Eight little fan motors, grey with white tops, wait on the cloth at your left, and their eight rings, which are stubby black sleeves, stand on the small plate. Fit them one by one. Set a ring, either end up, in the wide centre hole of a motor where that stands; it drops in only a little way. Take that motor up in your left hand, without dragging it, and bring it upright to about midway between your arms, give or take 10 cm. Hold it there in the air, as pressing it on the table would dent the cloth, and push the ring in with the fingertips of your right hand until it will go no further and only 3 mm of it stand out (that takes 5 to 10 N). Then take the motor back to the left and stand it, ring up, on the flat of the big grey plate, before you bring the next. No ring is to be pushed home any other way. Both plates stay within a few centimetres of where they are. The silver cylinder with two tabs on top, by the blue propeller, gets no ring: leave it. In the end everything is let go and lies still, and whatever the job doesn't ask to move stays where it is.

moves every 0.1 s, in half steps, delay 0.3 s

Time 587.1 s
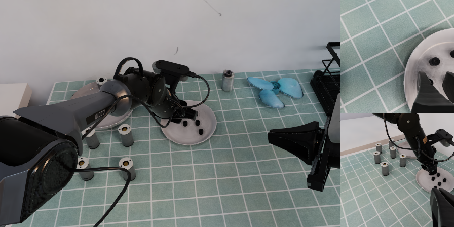C548 R534595323419532548551500586000 L495638374523586546590500456022

L496518496
L496516496
L496514496
L496514496
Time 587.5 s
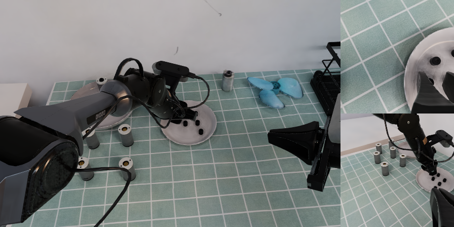C548 R534595323419532548551500586000 L495638374523586546590500456022

L497514497
L497514497
L496514496
L496514496
L497514497
L497514497
L497514497
L497512497
L497512497
L496518496
L494522494
L494522494
L494518494
L494516497
L494514497
L494514497
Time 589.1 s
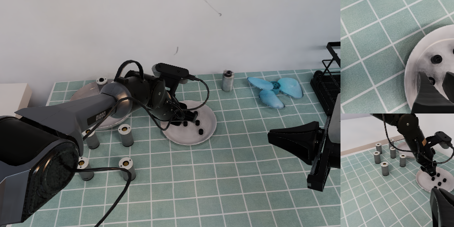C548 R534595323419532548551500586000 L495640374523586545590500456022

L494514497
L494514497
L494514497
L494514497
L494512497
L496508499
L497504500
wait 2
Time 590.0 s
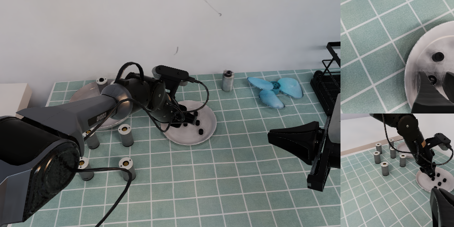C548 R534595323419532548551500586000 L495641373522587545590500456022

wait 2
L499498501
L499498501500500500485
L501498501500500500485
L500498500500500500493
hold
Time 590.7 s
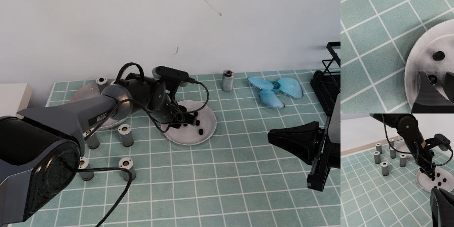C548 R534595323419532548551500586000 L495641373522587544590500456014

hold
hold
L501498501500500500504
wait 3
L500490500
L500480500
L494460497
L490438493
L474414478503496500500
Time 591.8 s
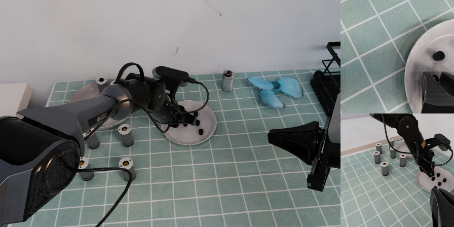C548 R534595323419532548551500586000 L495641373522587544590500456011

L456400465504494499500
L432416435503492500500
L412434413500490500500
L400458393499488501500
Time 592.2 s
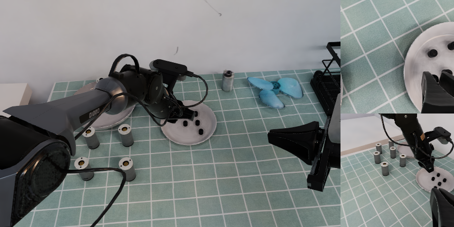C548 R534595323419532548551500586000 L493633371522587544590500456011

L397468388501488501500
L399476386503486500500
L399480389504484499500
L399488412504480499500
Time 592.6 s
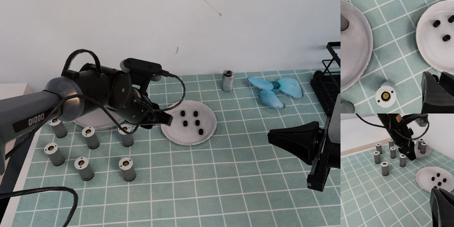C548 R534595323419532548551500586000 L477623353519588544592500461011

L399496431504478499500
L411504462504476499500
L424510484504476499500
L449510497504482499500
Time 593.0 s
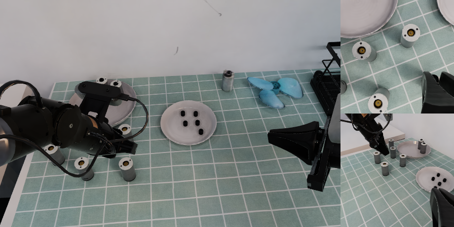C548 R534595323419532548551500586000 L460621337514588546596500471011

L467506502503488500500
L482500502503494500500
L490498501
L494498500
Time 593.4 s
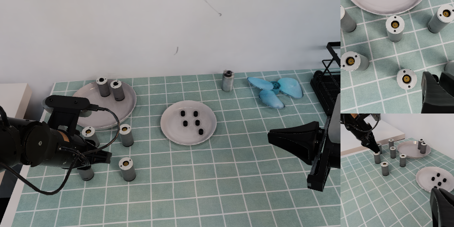C548 R534595323419532548551500586000 L450624334509587548598499482011

L496498499
L496498499
L496498499
L497498500
